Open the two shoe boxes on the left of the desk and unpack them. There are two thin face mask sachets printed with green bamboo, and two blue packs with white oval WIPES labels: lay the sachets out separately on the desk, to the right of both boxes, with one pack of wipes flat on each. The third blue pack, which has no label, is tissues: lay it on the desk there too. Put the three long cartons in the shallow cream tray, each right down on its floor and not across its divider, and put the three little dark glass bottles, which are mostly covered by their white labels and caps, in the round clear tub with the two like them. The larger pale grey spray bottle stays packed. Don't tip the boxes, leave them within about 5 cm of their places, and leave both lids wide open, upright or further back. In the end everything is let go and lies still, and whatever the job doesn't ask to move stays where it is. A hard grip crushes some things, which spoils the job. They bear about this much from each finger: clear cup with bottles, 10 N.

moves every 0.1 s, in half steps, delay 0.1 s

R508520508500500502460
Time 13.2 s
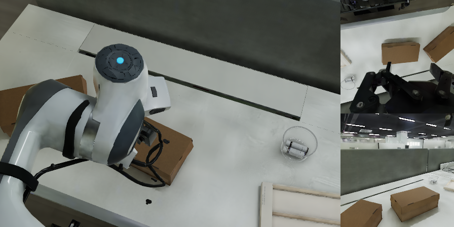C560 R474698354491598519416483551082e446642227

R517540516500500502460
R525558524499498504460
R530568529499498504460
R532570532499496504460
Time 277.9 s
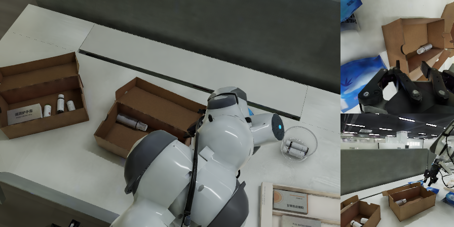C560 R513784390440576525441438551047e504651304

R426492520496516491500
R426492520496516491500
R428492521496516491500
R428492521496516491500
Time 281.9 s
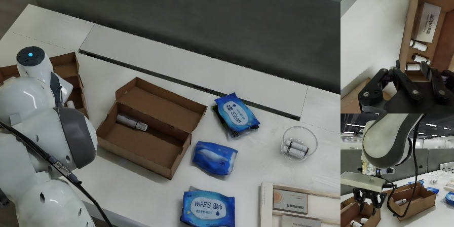C560 R398781419488599511461485591047e440653320

R427522541488510489500
R427522543490510490500
R427522543490510490500
R425522543490510490500
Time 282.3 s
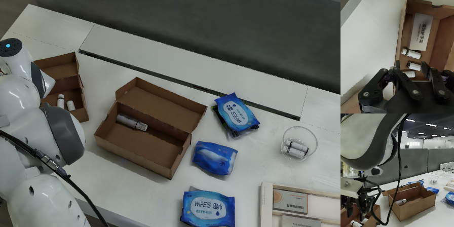C560 R388781422492599507464490593047e434658323

R429522541492510490500
R436524539492510490500
R447524535494508490500
R464524531495504493500
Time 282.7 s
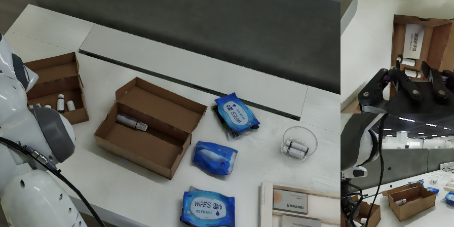C560 R376781425497600504469495595047e428665326

R472522526495504495500
R476520523495504495500
R477518521495504495500
R477518519495504495500
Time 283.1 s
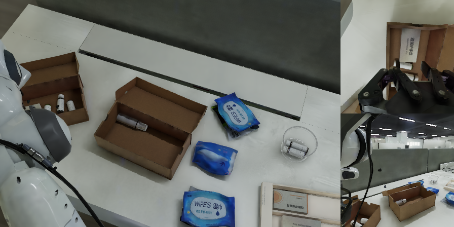C560 R373782427498600503470497595047e425670327

R478518518495502495500
R478520518495502495500
R478520516497502495500
R482520514
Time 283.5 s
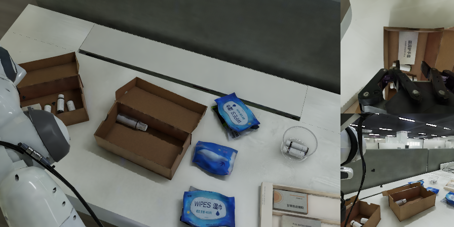C560 R370782428499600502471498596047e424673328

R489520512
R494518509
R498516508
R498516508
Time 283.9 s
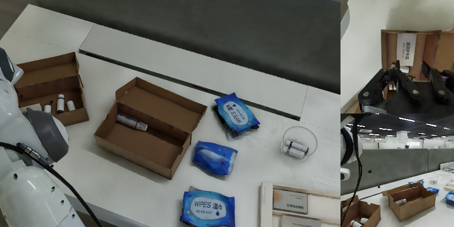C560 R368782429500600501472499596047e423675329

R498514508
R497510505
R497506503
hold
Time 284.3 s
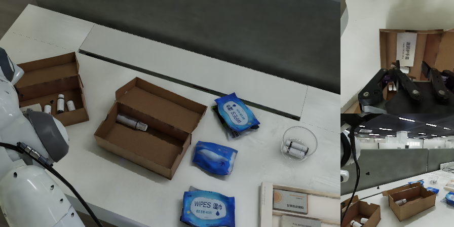C560 R368784430501600501472500596047e422678330

hold
R500496498
R502496498
R503498497
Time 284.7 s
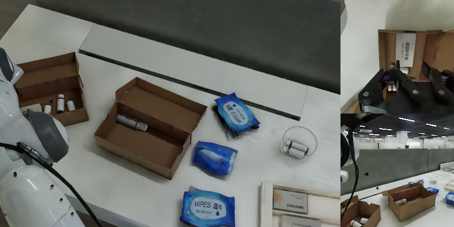C560 R368784430501600501472499596047e422678330

R503498497
R501498496
R501498496
R501498496
R501498496
R501498496
R501498496
R501498496
R501498496
R501498496
R501498496
R501498496
R503498497
R499520496
R497542497
R492562498
R487576505502502500500
R483582513
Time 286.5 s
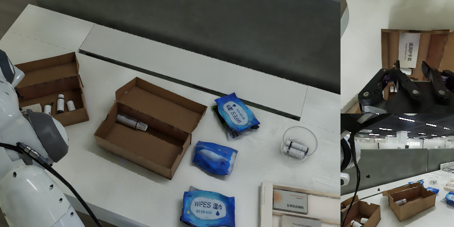C560 R369789428502600499472502596047e422680331

R482580516
R483560521
R484550525505502505500
R484542527505500505500
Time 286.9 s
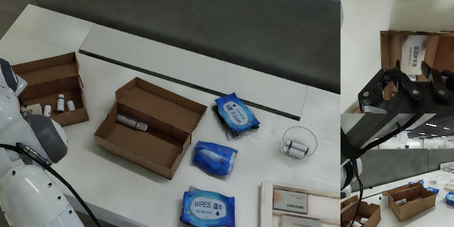C560 R369798426503600498473503596047e420683332

R481540529505500505500
R481534529505500505500
R481534529505500505500
R482532527505500505500
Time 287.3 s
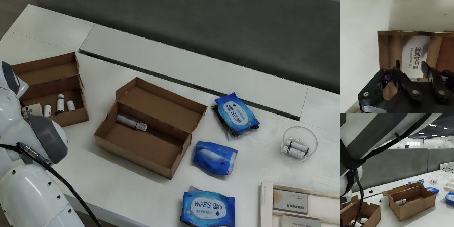C560 R369801426504600498473503596047e420686332

R484534527505500505500
R484536527505502505500
R484536527505502505500
R482530527505500505500
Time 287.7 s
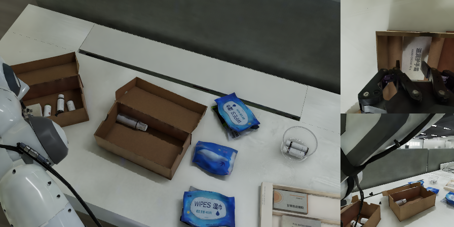C560 R369803426504600498473503596047e420687333

R482524527505500505500
R482520527505500507500
R484518527505500507500
R484516525505500507500
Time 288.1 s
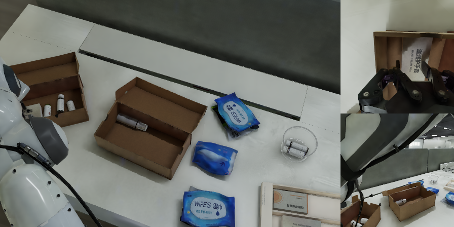C560 R369804427504600498473503596047e419689333

R484516525505500505500
R485516521505500505500
R488510518503500505500
R491504512
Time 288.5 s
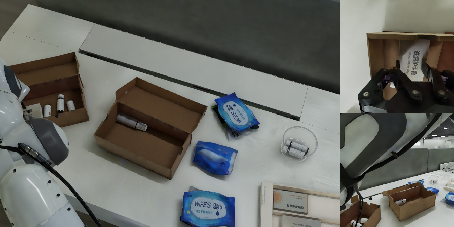C560 R367806429503600500472501596048e419691334

R494500507
hold
hold
R499500496
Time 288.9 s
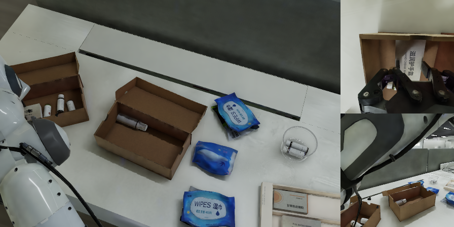C560 R367806430502600501473500596048e419692334

R499500496
R499500496
R499500496
R499500496
R501500496
R501500496
R501500496
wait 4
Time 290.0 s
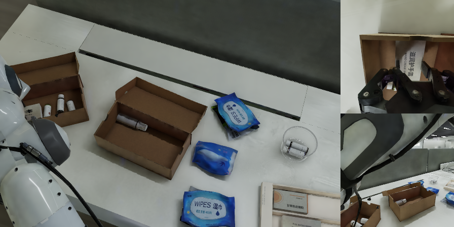C560 R366806430501600500473500596048e419692334

hold
R503500497500500500522
R503500497500500500522
R503500497500500500519
R502496500500500500511
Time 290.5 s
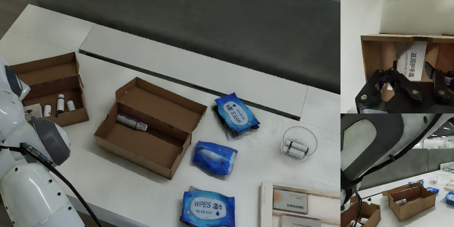C560 R366807429501600500473501596068e419692334

R502494502
R501494504
R501494504
R501494504
R501494504
R501494504
R502494502
R502496502
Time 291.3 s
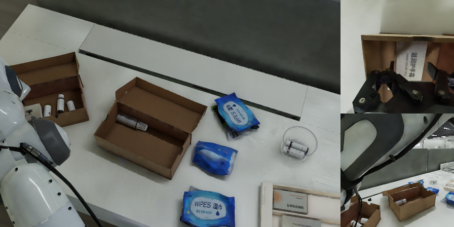C560 R367807430501600500473500596070e420692334

R500500500
R501506496
R501514496
R501520496
R501522496
R501526496
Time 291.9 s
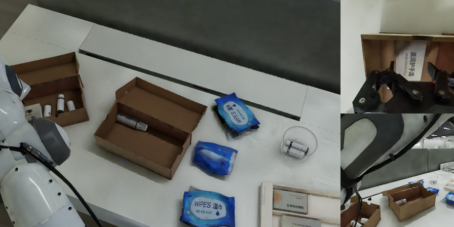C560 R367807430501600500473500596070e420692334

R500532498
R500530498
R500526498
R498520500
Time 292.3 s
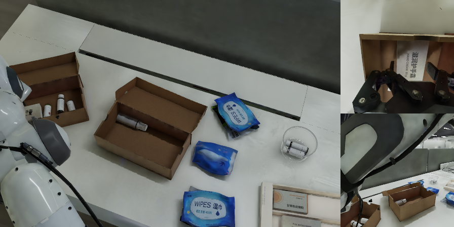C560 R367809429501600500473501596070e419693334

R498516500
R498516500
R498514500
R498514500
R498510502
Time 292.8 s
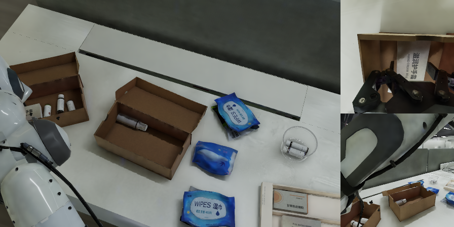C560 R367810429501600500473500596070e419694334

R498506502
hold
R496498501
R496498501
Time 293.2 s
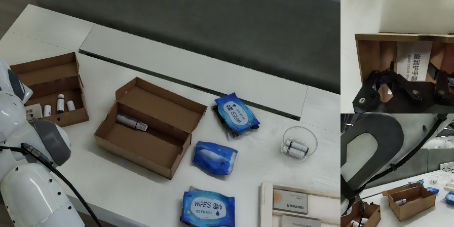C560 R367811429501600500473500596070e419694335

R496498501
hold
hold
hold
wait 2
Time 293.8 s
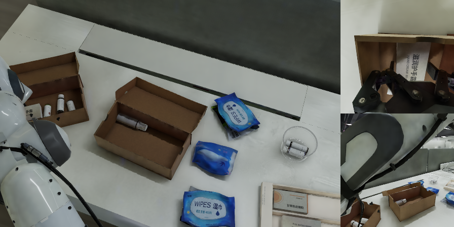C560 R367811429501600500472500596070e419694335

R502500498500500500460
R502500498500502500460
R502500498500502500460
R502500498500502498460
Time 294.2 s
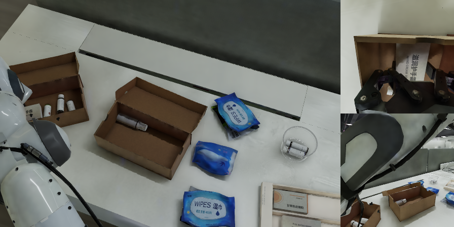C560 R366811429501600500472500596062e419695335

R502500498500500498460
R502500498500502498460
hold
hold
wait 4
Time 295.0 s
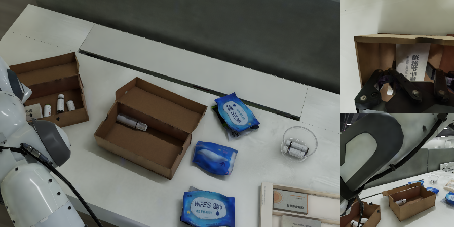C560 R366811429501600501472500596062e419695334

hold
hold
hold
R504482499
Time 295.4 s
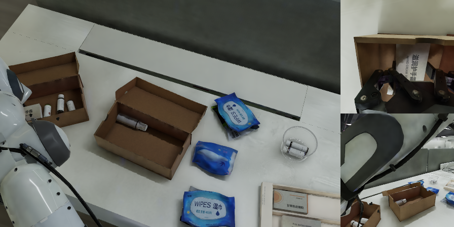C560 R366811429501600501473500596062e419694334

R504466499
R506444499
R506424499
R509408496
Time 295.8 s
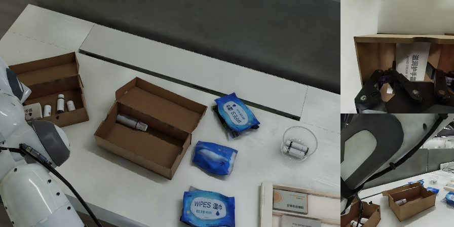C560 R366808430501600501474499596062e419693334

R514400493
R519398488
R524400485
R535408479
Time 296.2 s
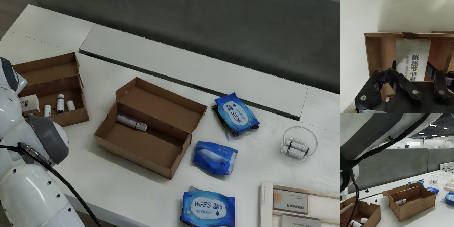C560 R367795432501600502474499597062e420686332

R545414473
R561432465
R573444457496494501490
R582460453496492501490
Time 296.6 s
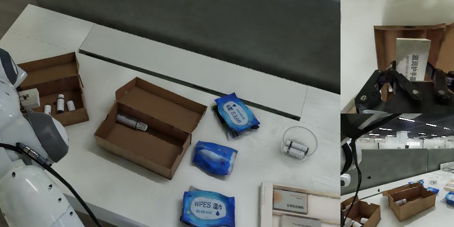C560 R373786430502600501476500597062e423677330

R587470452497492503490
R593478451499492504490
R596482448501492504490
R599480444501490504490
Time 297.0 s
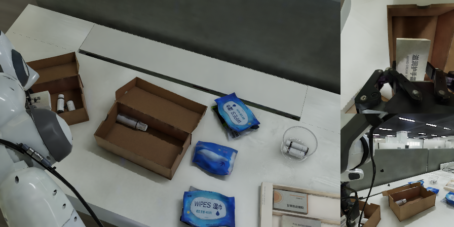C560 R385785426503600499477501597062e427668327

R576478452501490504490
R570476452503490505490
R565476455503490507490
R576480452503490505490
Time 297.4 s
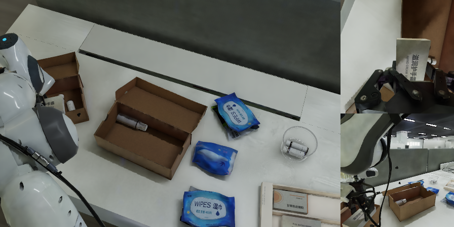C560 R396785421503600499477502597062e432661324

R587480450503490505490
R593480449503490505490
R573478457503490507490
R572476455503490507490
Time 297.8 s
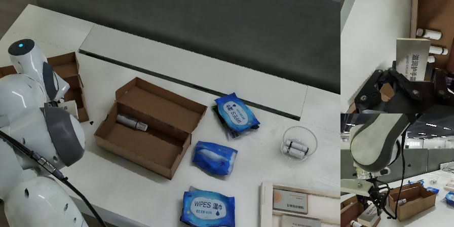C560 R408786417504600499477502597062e435656322

R572476455503490507490
R581478451503490505490
R565480459503492505490
R562480461505492505490
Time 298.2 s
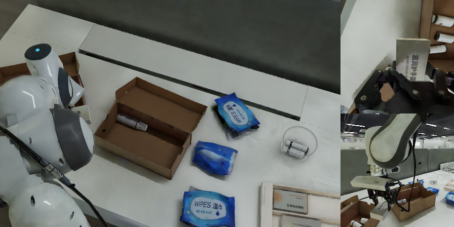C560 R419785412503600498477502597062e440652319

R560480462505490505490
R571480459505490505490
R582480455505490505490
R589478452505490505490
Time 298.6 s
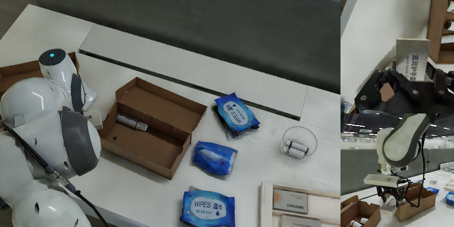C560 R431785407503600498477502597062e445648316

R568478460505490505490
R560478462505490505490
R555478463505490505490
R562480463505490505490
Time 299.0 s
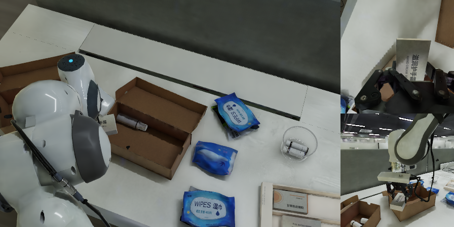C560 R441785403503600498477502597062e449645313

R568480464505490505490
R571480465505490505490
R569480464505490505490
R569480464505490505490
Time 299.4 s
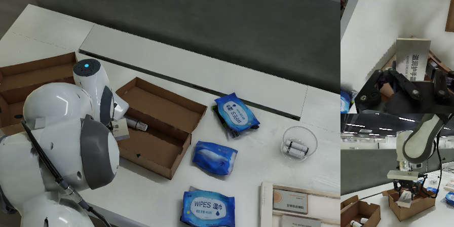C560 R453785398503600498477503597062e453642311

R568480464505490505490
R567480466505490503490
R569482466507490504490
R569482468507490504490
